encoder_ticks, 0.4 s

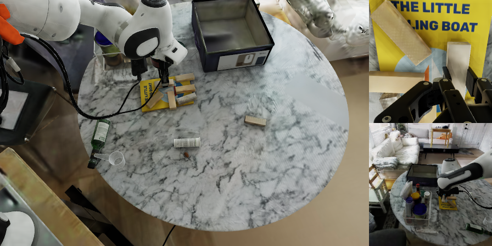R joints 19 45 -20 -93 18 136 31, 683 25 28, -2 -1 -100, 64 77 -2, 25. Camera 300 -388 774, 35 29 -89, 64 -77 1
2270,2561,1824,985,2254,3596,2396,25

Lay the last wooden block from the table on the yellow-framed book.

2266,2524,1816,982,2247,3574,2396,40
